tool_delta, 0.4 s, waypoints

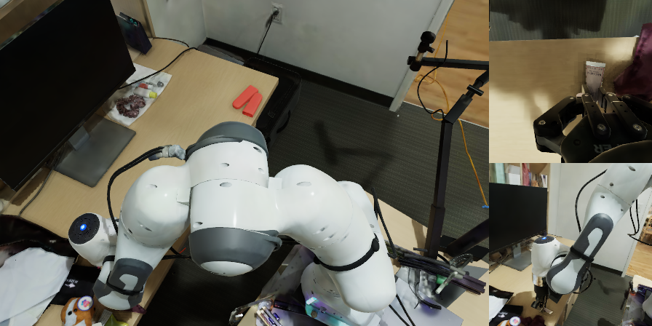R -334 1071 295, 1 100 1, -45 1 -89, 17. Camera 1092, -1 85 52, 100 1 0

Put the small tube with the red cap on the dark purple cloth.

R495502504499499500483
